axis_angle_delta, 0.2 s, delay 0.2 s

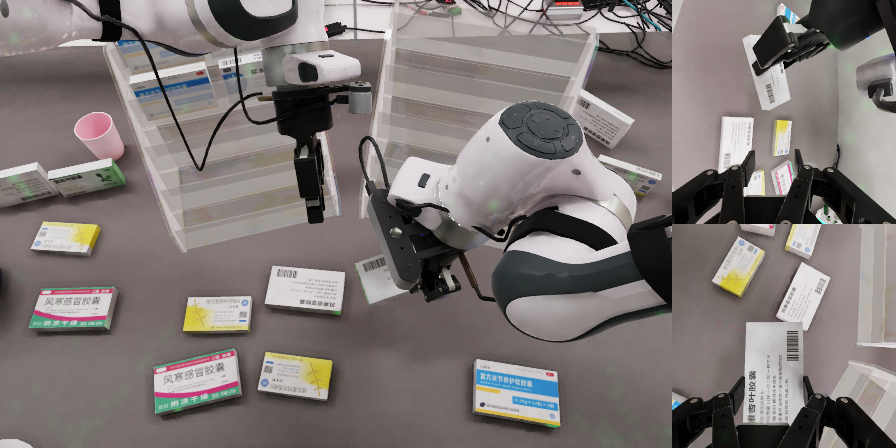R 292 -84 141, 8 24 -97, 94 31 16, 67. L 348 51 221, -64 -8 -76, -77 1 64, 50. Camera -23 2 799, 52 3 -86, 0 -100 -4

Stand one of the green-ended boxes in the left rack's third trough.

right position: -0.5 4.3 0.9; rotation: 0.23 -0.89 -0.39 13.6; gripper: 6.7
left gripper: 5.0
